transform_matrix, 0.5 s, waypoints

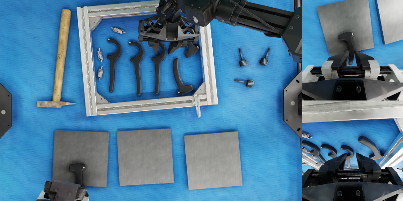R 165 -46 22, -33 13 -93, 0 -99 -14, 29. L -213 191 27, 39 -9 -92, -23 -97 0, 16. Camera 1 -3 836, 2 -1 -100, -2 -100 1
right matrix: 0.943 -0.001 -0.334 0.165 0.045 -0.991 0.129 -0.046 -0.331 -0.137 -0.934 0.022; gripper: 0.029
left matrix: 0.891 -0.231 0.390 -0.213 -0.213 -0.973 -0.091 0.191 0.400 -0.001 -0.916 0.027; gripper: 0.016

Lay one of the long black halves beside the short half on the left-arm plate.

right matrix: 0.940 0.000 -0.340 0.163 0.042 -0.992 0.117 -0.047 -0.338 -0.124 -0.933 0.016; gripper: 0.028
left matrix: 0.890 -0.231 0.393 -0.211 -0.212 -0.973 -0.091 0.190 0.403 -0.002 -0.915 0.027; gripper: 0.000
